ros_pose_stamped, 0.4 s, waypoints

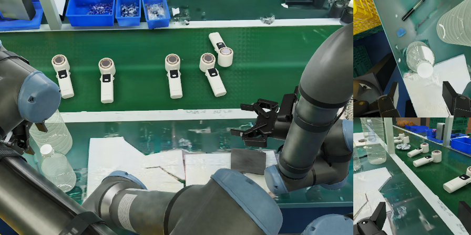R 366 -124 146, 39 87 -29, 91 -41 0, 88. L 242 377 258, 1 0 -100, 95 -30 1, 58. Camera -199 57 985, 57 -1 -82, -3 -100 0
right_pose: {position: {x: 0.3660, y: -0.1238, z: 0.1457}, orientation: {x: -0.675, y: -0.436, z: -0.499, w: 0.324}}
right_gripper: {position: 0.0876}
left_pose: {position: {x: 0.2422, y: 0.3768, z: 0.2581}, orientation: {x: 0.807, y: 0.590, z: 0.002, w: 0.002}}
left_gripper: {position: 0.0578}

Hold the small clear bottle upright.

finished: true
